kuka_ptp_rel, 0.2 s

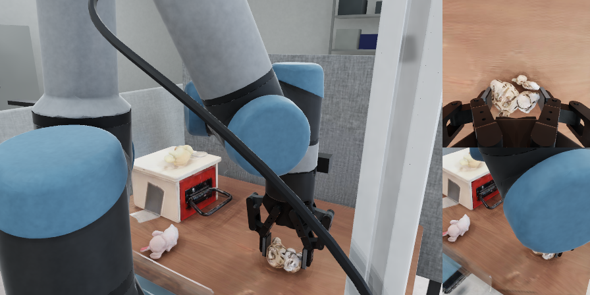R joints -224 -87 152 -155 -90 -48, 301 -106 24, 0 0 -100, 6 -100 0, 57. Camera -158 -280 354, 80 52 -30, 55 -84 0

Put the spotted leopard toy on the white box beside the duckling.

PTP_REL {A1 -0.06, A2 -2.33, A3 -0.61, A4 3.09, A5 0.02, A6 -0.07}
GRIP(57.0)
